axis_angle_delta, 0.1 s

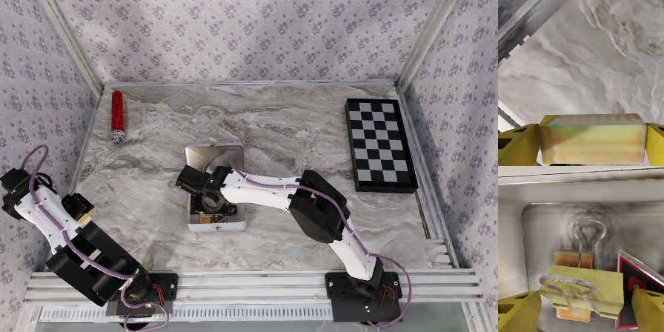R 216 123 35, 18 20 -96, 5 -98 -19, 61. L 147 474 115, 17 10 -98, 78 -62 7, 67. Camera -175 0 952, 51 1 -86, 0 -100 -1

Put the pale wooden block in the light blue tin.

right position: -0.4 0.1 -0.6; rotation: 0.96 0.27 -0.01 0.3; gripper: 6.6
left position: 2.8 -1.5 0.5; rotation: -0.37 0.14 -0.92 3.0; gripper: 6.1
